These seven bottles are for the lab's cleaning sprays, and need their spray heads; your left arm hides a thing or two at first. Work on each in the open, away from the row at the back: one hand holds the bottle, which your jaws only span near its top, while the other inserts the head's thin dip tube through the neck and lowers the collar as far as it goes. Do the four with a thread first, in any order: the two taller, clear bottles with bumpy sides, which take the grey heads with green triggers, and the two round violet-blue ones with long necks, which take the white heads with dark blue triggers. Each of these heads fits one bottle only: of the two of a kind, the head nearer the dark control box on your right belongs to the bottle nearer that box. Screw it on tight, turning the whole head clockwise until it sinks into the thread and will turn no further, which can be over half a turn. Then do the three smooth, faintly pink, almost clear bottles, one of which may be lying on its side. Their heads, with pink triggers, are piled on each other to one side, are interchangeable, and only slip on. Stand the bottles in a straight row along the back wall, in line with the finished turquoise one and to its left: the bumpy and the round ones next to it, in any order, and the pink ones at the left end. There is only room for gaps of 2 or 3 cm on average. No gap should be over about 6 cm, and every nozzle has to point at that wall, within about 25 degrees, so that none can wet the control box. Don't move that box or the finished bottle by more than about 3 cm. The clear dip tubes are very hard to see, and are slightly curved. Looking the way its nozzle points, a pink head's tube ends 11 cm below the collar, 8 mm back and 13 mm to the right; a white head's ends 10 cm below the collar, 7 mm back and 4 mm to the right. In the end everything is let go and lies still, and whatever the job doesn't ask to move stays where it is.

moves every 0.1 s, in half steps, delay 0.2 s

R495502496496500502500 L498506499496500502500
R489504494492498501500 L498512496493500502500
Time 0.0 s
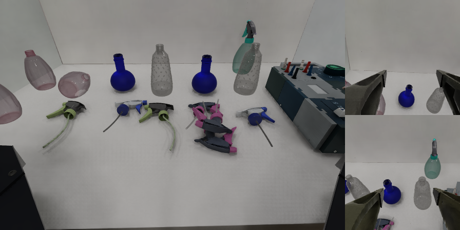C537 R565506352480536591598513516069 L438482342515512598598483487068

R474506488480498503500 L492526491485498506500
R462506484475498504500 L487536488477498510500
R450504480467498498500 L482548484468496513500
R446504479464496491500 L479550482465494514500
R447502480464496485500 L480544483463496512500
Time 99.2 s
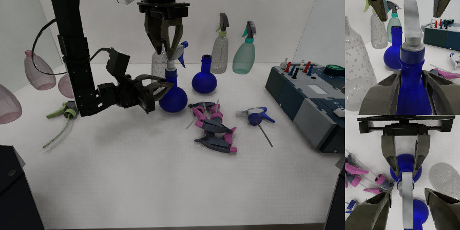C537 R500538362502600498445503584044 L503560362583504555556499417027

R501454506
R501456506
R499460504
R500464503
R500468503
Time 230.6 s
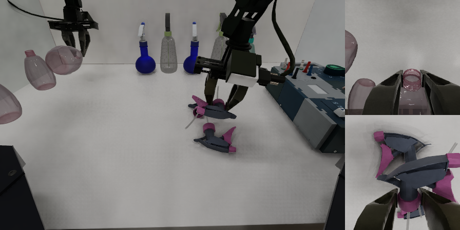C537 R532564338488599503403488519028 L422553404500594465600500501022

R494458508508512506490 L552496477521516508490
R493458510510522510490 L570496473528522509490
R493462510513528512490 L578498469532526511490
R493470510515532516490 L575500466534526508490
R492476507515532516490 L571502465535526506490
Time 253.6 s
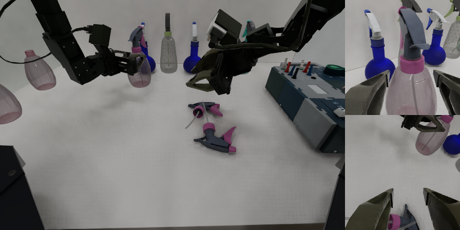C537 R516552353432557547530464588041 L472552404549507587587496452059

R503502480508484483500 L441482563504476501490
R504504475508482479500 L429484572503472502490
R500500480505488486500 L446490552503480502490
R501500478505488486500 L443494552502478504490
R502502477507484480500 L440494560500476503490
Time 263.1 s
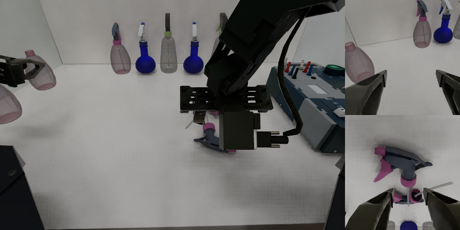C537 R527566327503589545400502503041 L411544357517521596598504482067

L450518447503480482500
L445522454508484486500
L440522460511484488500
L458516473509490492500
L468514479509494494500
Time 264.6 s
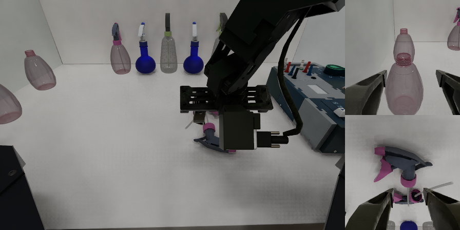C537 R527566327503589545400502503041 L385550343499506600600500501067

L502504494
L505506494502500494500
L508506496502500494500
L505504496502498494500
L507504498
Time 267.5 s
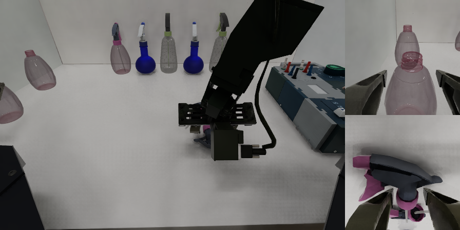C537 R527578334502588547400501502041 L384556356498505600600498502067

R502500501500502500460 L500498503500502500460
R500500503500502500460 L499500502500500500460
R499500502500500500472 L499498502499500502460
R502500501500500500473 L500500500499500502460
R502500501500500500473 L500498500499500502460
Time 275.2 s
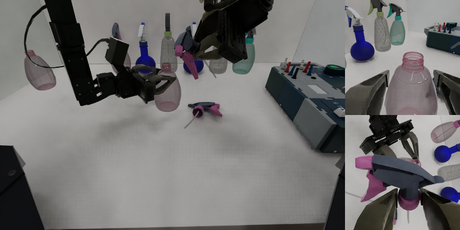C537 R515530347442562552518447583028 L502556366583506556556497417060

R486462522487522540490 L509502502
R488462523483522542490 L509502502
R489462522483522542490 L509502502
R489460524485520544490 L506500502
R488460523485520544490
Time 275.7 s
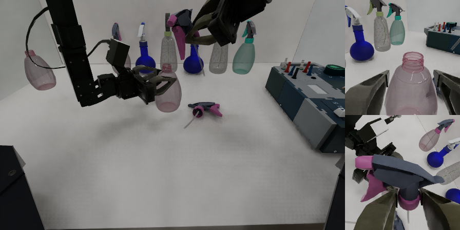C537 R512523350433550556543464583028 L503556366583505555556498417060

R489462524484518541490
R492468521485516536490
R493472520487512530490
R493476520491510526490
R494480518492510521490
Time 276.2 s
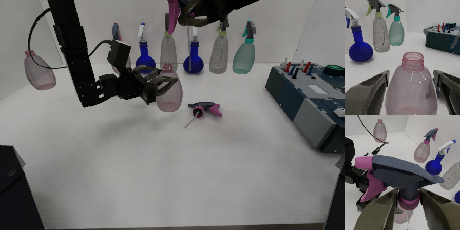C537 R510516353428538558557484581028 L504556366583505555556498417060

R494482521492510521490
R494482518493508520490
R494484518494506518490
R495486516494506515490
R495490516496504512490
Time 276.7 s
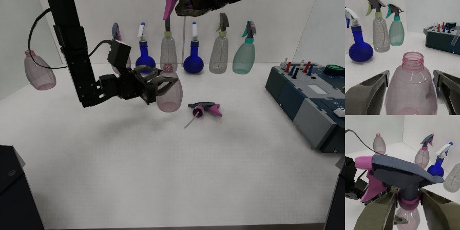C537 R510513354427532560562496578028 L504556366583505555556498417060

R496492515498504506490
R499494514499504504490
R499494514
R498492513
R498492513
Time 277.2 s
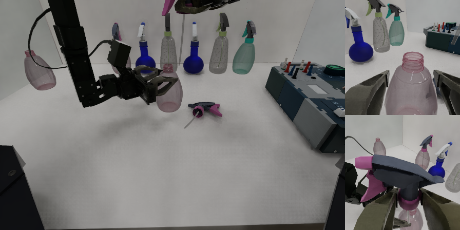C537 R510513354427531560563499577028 L504556366583505555556498417060

R498494513
R498492509
R498496506
hold
hold
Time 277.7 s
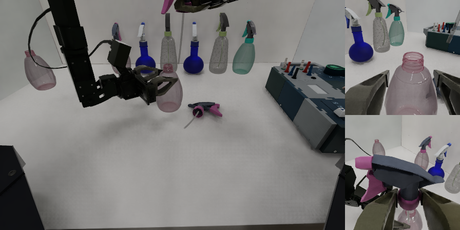C537 R509512356427530561564500577028 L504556366583505555556498417060

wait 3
R496500502
R491500506
R481498516500498497490
R476498519
R476498515
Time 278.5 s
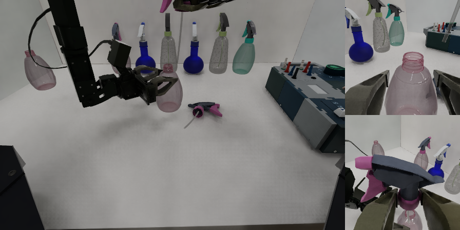C537 R508512358427530561564500577028 L504556366583505555556498417060

R480500510501498496490
R480500507
R481498508
R482500507
R484498505
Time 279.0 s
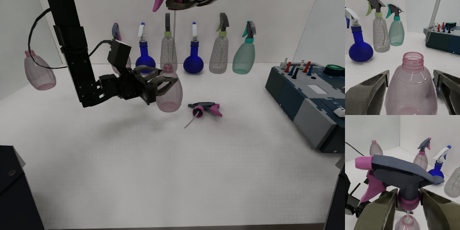C537 R504512362427532561564499577028 L504556366583505555556498417060

R485498504502498497490
R484498505
R488498503
R491498498
R494498495
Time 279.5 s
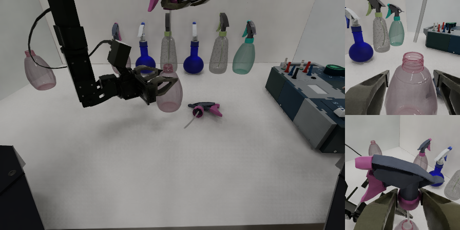C537 R502512364428532561564498577028 L504556366583505555556498417060

R493500492
R495498494
R495498494
R497500498
R497498498
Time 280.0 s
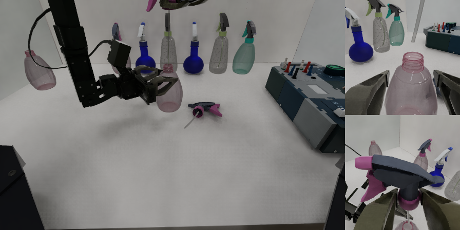C537 R502512363428532561564498577028 L504556366583505555556498417060

hold
hold
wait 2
R500500500501498498490
R500498500501498496490
R502498501502498494490
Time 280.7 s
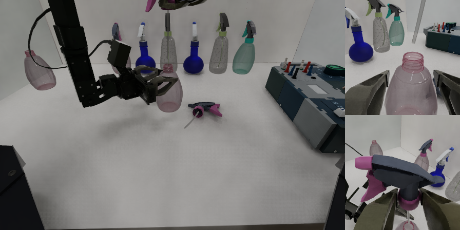C537 R501512363427532561563497577028 L504556366583505555556498417060

R503500500502498494490
R500496500504498495490
R502494501504498495490
R502494501
R502494501
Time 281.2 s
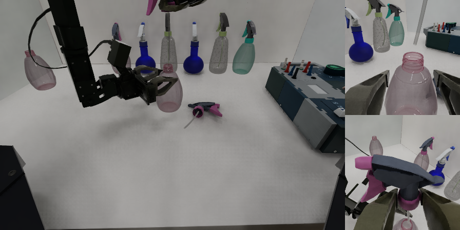C537 R501513363428535560562493578028 L504556366583505555556498417060

R502492501
R502492501
R502494501
hold
hold
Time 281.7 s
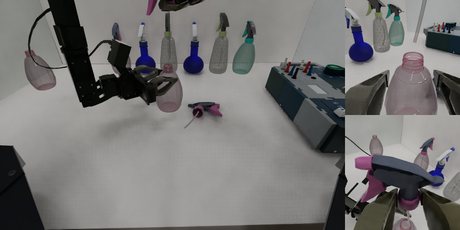C537 R501512363428535560561492579028 L504556366583505555556498417060

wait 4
R500502500
R502506501
R501516498
R501526498
R501542498
R504556498
R506568499
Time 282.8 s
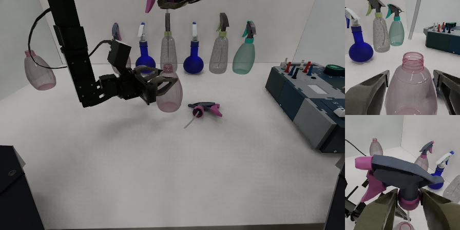C537 R500512364427532560561491579028 L504556366583505555556498417060

R504576501
R505584504
R503588502
R509598504490504497490
R514610505482506497490
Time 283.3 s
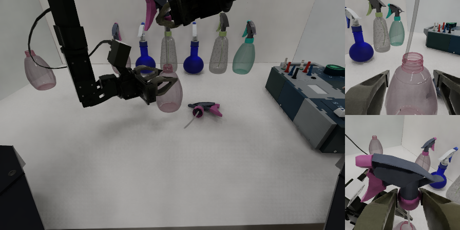C537 R498520365425527560560491579028 L504556366583505556556498417060

R522610501479506492490
R514566501483506502490
R511552498482508507490
R508546499482506507490
R508538499486506505490
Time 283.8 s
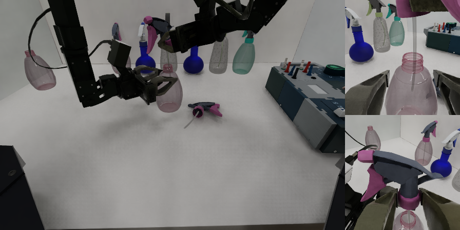C537 R499536367427533560564502577028 L504556366583505556556498417059

R507532498486504505490
R505528496488504506490
R505528496488504506490
R504526498489504504490
R505524496490504503490
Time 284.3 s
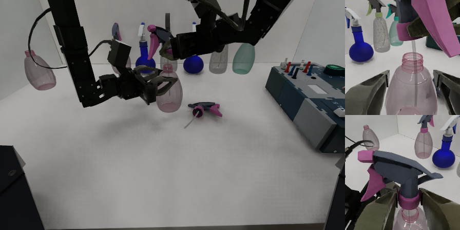C537 R500540368427533560566512574028 L504556366583505556556498417059

R504522498493502502490
R504516498
R502512497
R504510495
R504510495
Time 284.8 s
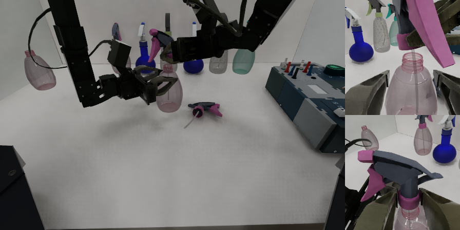C537 R500542368427534560567516572028 L504556366583505556556498417059

R502510497
R502508497
R504510495
R502508497
R502506497
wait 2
